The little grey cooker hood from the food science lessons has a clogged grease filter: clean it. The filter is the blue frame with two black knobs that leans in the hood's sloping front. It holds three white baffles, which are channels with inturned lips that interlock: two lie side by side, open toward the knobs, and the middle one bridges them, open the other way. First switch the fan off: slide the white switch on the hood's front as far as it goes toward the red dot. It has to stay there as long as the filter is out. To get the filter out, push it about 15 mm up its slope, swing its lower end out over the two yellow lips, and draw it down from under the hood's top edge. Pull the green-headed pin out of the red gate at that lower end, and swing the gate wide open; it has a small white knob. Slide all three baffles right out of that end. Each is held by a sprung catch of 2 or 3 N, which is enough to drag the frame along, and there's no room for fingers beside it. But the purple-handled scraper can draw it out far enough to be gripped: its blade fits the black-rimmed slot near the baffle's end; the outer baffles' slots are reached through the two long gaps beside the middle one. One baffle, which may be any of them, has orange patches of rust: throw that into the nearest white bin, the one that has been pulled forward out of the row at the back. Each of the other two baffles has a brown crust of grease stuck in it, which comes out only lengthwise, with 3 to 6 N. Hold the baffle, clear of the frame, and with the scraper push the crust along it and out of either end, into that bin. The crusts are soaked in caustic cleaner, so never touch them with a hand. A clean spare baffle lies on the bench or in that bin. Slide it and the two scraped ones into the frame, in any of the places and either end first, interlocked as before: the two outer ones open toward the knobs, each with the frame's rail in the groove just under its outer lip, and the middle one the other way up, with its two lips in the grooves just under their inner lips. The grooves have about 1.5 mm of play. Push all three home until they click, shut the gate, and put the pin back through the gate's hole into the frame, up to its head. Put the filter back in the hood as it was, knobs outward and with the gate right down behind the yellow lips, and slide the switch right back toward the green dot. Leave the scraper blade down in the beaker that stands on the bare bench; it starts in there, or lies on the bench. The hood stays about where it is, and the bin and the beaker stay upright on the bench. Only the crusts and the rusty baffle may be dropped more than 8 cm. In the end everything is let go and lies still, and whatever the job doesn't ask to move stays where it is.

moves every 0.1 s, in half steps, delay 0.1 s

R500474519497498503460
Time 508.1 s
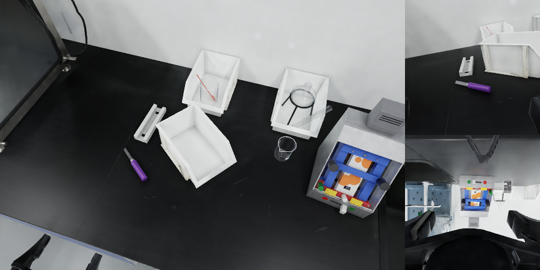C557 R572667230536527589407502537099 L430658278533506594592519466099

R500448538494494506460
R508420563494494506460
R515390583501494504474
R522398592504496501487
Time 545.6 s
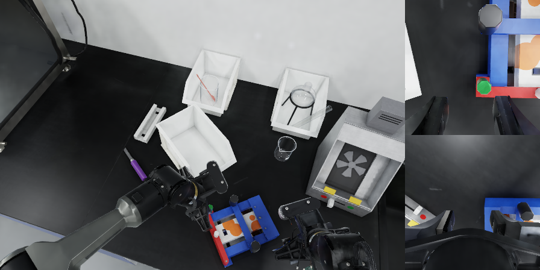C557 R557669281506597524405513471048 L501675307532594514536502407034

R454546484492460532500 L497448478500502494500
R453542486494460534500 L497460484
R450536489499460536500 L497478492
R448534490502462537500 L499492498
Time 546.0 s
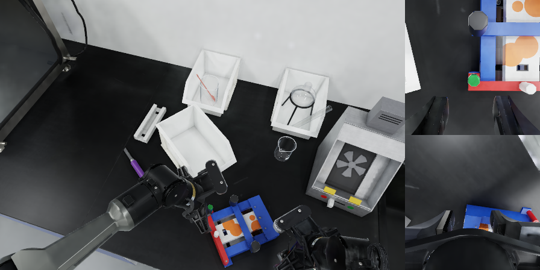C557 R552674277487598518416499446048 L501669304535593514535501406034

R449528494506464538500
R450524496509466539500
R451518499513466540500
R451514504517468539500
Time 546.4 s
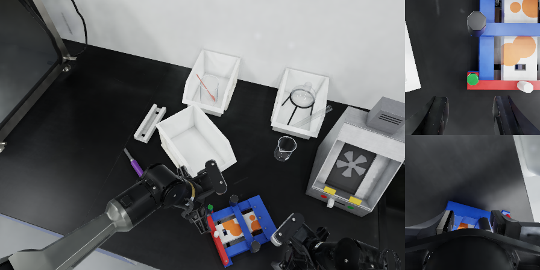C557 R548676275472594516429491430048 L501669304535593514535501406034

R454508509521472539500
R456504513524474540500
R465504514517486532500
R467500515519488532500
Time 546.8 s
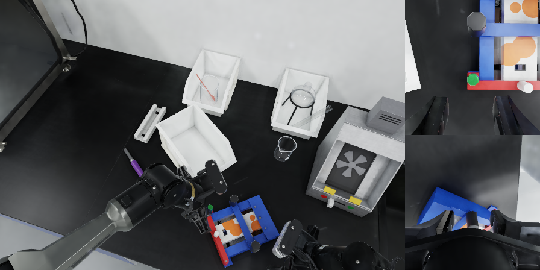C557 R543677275454587519447491415048 L501668304535593514535501406034

R468498517522488535500
R472498516516494530500
R472494518521494531500
R473490520523494532500
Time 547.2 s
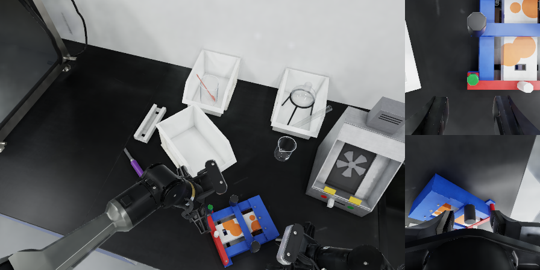C557 R542676276446581523456497410048 L501668304535593514535501406034

R475492521523496530500
R478494518513502525500
R481496513503506522500
R483498512498508520500
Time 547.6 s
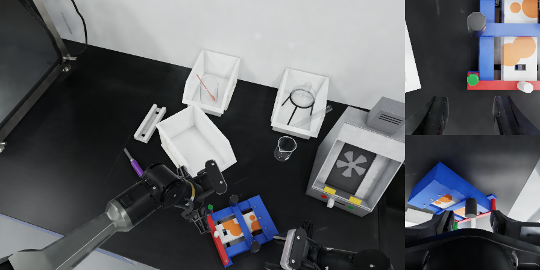C557 R541675277441576528462504408048 L501668304535593514535501406034

R482498510498510520500
R480498511498510520500
R482496510499508517500
R487494511501508515500
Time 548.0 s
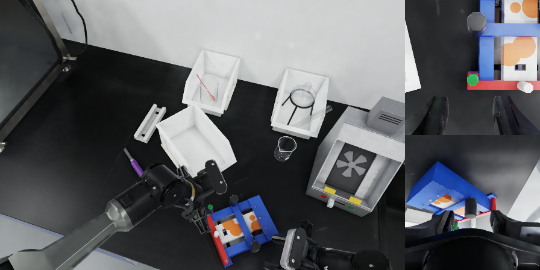C557 R540676277439574528461502408048 L501668304535593514535501406034

R492492507501506510500
R495494504500504506500
R497496503
hold
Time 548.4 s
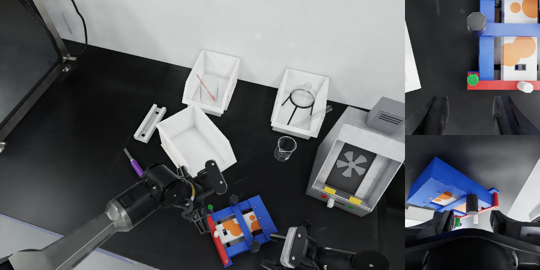C557 R539675278436571530458500409048 L501668304535593514535501406034

hold
hold
L507524502499500503500
L514544504
L517554507497500503500
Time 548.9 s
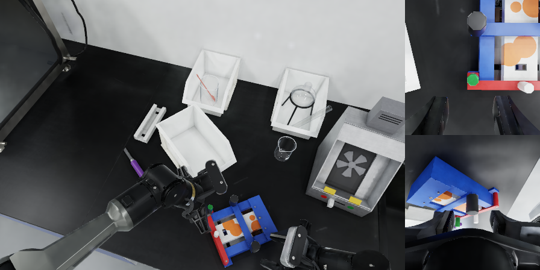C557 R539675278436571530458500409048 L501670304534593513535500406034

L516550505
L513542502
L510534499
L509530497
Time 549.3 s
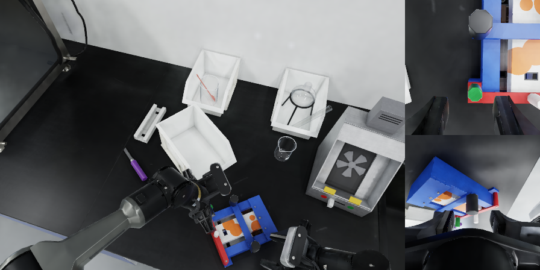C557 R539675278436571530458500409048 L503677306533593512536500407034

L508526497
L506524498
L506522498
L505522496
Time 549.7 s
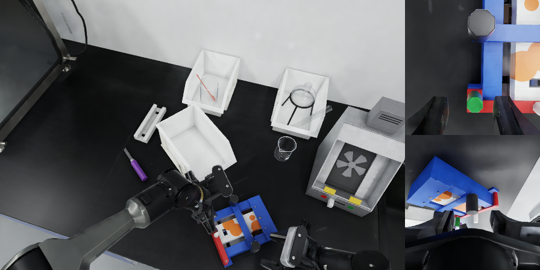C557 R539675278436571530458500409048 L505681306533593512536500407034

L505520496
L503514495
L501508496
L500504494
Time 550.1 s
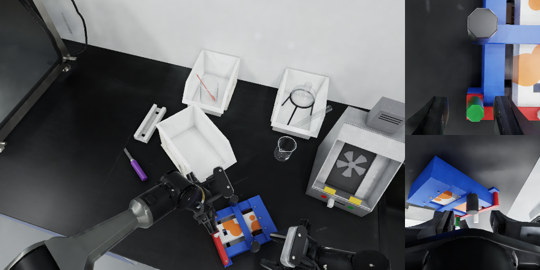C557 R539675278436571530458500409048 L505683306533593512536499407034

L500504494
L500504494
L498504494
L499502496
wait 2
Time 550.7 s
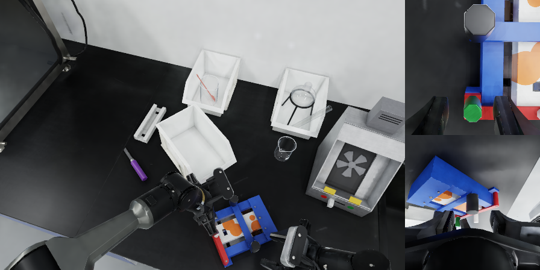C557 R539675278436571530458500409048 L505684306533594512535500406034

R487514504
R478524509
R473530513
R478530511
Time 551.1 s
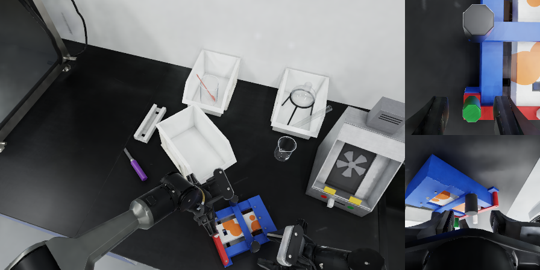C557 R537677279435570529458499409048 L505684306533594512535500406034

R484528509
R487524506
R489522506
R489520504
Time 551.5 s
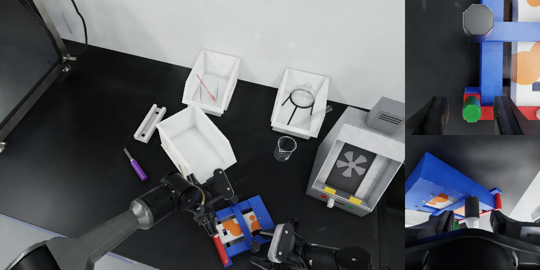C557 R533680281435570529458499409048 L505684306533594512535500406034

R491520503
R491520503
R492516503
R496512501
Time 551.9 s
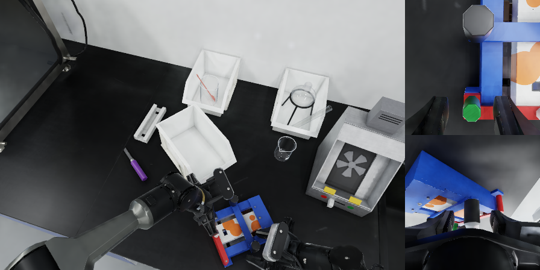C557 R531683282435570529458499409048 L505684306533594512535500406034

R500508500
R502508499
R501506497
R501506497
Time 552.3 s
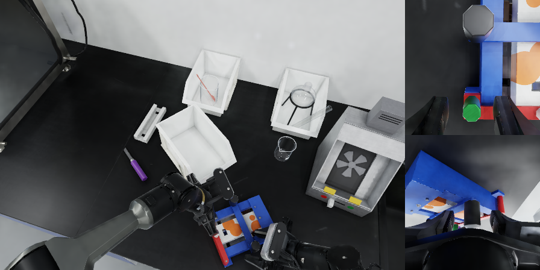C557 R531683282435570530458499409048 L505684306533594512535500406034

hold
hold
hold
hold
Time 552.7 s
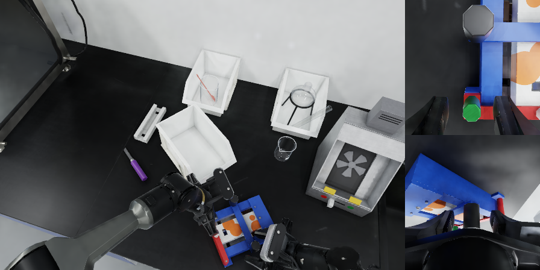C557 R531684282436571530457500410048 L505684306533594512535500406034

R500498500500498500460 L500500500499500503465
R500498500500498500460 L500500500499500503465
R500498500500498500466 L500500500498500501480
R500498500500498500479 L498502501498500501488
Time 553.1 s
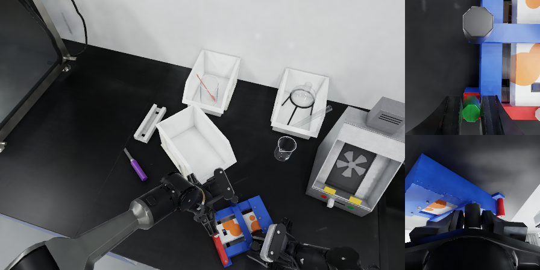C557 R531684282436571530457500410022 L505684306533594512535500406013

R500498500500498500479 L498502501499500503488
R500498500500498500479 L500502500499500503488
R500500500 L498484501
R500502500 L497470499
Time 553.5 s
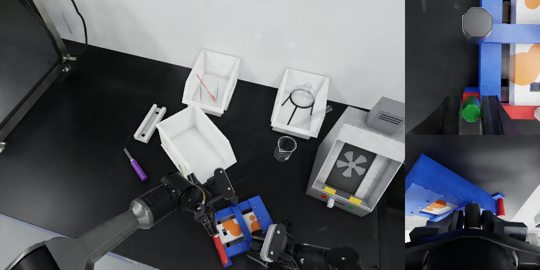C557 R531684282436571530457500410022 L506683306533594512535499406013

L497456499
L497446499
L511456503
L523472507
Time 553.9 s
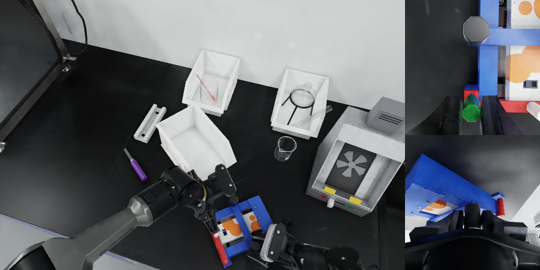C557 R531684282436571530458500409022 L506676306532594511535499406013

L524488509
L514510504
L504520501
L502522499
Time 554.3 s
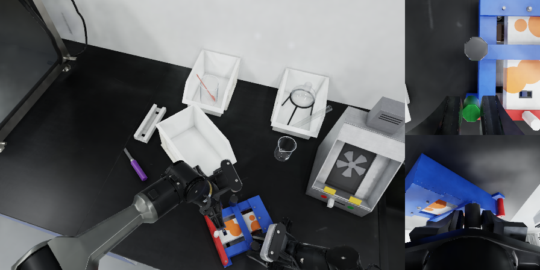C557 R531684282436571529458500409022 L509676307532594511535499406013

L502516499
L503518501
L503520501
L503522501
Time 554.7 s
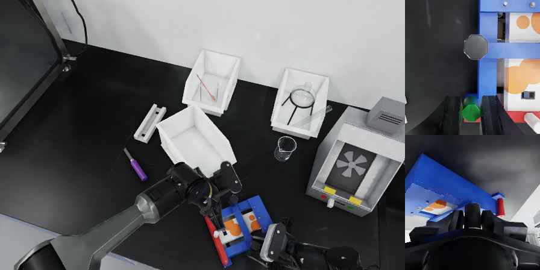C557 R531684282436571529458500409022 L509678307532594511535499406013

L503520501
L503514501
L504508501
L504506499
